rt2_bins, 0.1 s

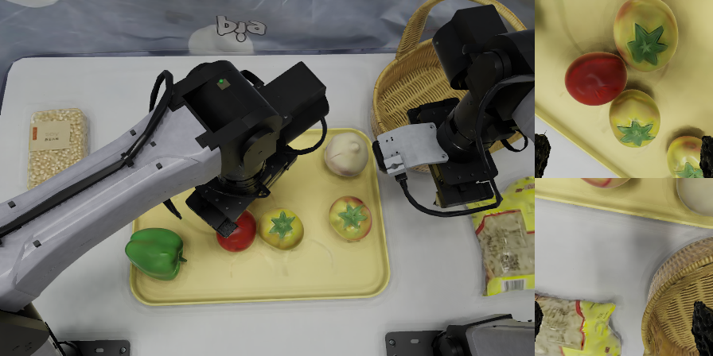R 251 -250 164, -5 -1 -100, 98 17 -5, 93. L 225 13 155, 1 -1 -100, 75 -67 1, 93. Camera 55 -7 721, 32 -2 -95, -3 -100 1

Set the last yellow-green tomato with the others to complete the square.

0 126 133 127 128 128 121 0 130 135 128 127 128 127 1
